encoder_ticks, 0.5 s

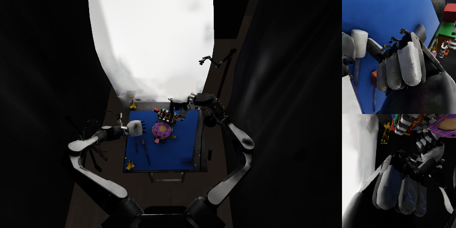R joints -2 -75 96 66 -45 -109, 481 -49 188, -64 64 -43, -72 -69 5, 26, tips 47 100 66, 49 48 71, 27 75 4, 40 74 -11, 54 71 -26. L joints 44 -61 83 62 -46 48, 481 205 11, -2 -2 -100, 16 -99 2, 18, tips 31 -96 70, 28 -54 72, 13 -73 13, 26 -76 -3, 41 -77 -14. Camera -139 -24 1206, 53 0 -85, 0 -100 0
2031,1192,3139,2795,1532,805,26,47,100,66,49,48,71,27,75,4,40,74,-11,54,71,-26,2552,1352,2992,2758,1526,2593,18,31,-96,70,28,-54,72,13,-73,13,26,-76,-3,41,-77,-14

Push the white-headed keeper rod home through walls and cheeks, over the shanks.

2031,1192,3139,2795,1532,805,31,47,100,66,49,49,71,27,75,4,40,74,-11,54,71,-26,2502,1391,2960,2825,1537,2521,0,31,-96,70,28,-54,72,13,-73,13,26,-76,-3,41,-77,-15
